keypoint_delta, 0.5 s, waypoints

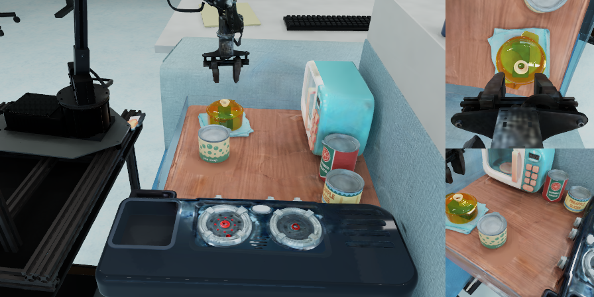R 8 389 830, 1 100 -1, -100 1 -10, 36. Camera 520, 0 58 82, 100 0 0

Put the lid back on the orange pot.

done
